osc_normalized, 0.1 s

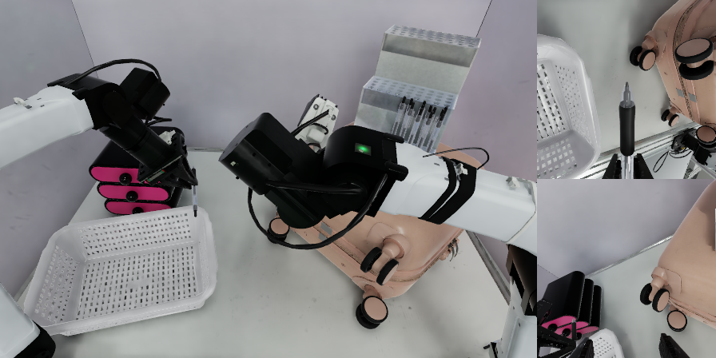R 244 -8 370, 93 10 -36, -9 -88 -47, 45. L 304 173 255, 14 -53 -84, 16 -82 55, 8. Camera -176 8 685, 76 1 -65, 3 -100 2

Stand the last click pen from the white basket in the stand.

[-0.009, 0.049, -0.003, 0.017, -0.009, -0.003, -0.01, 0.010, -0.072, 0.048, -0.103, 0.190, 0.137, 1.00]
